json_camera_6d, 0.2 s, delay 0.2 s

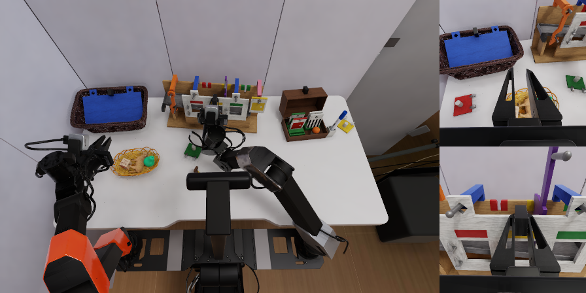R -18 -166 852, 8 -93 36, 100 7 -3, 14. L -356 -23 733, 15 -70 70, 99 13 -8, 15. Camera 855, 0 -50 -87
{"right": {"position": [-0.018, -0.166, 0.852], "rotation": [-0.004, -0.363, -0.932, 0.997, 0.072, -0.032], "gripper": 0.014}, "left": {"position": [-0.356, -0.023, 0.733], "rotation": [0.041, -0.703, -0.710, 0.988, 0.134, -0.076], "gripper": 0.015}}

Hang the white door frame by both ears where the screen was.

{"right": {"position": [-0.018, -0.166, 0.852], "rotation": [-0.004, -0.363, -0.932, 0.997, 0.070, -0.032], "gripper": 0.028}, "left": {"position": [-0.360, -0.022, 0.735], "rotation": [0.007, -0.713, -0.702, 0.991, 0.099, -0.091], "gripper": 0.046}}
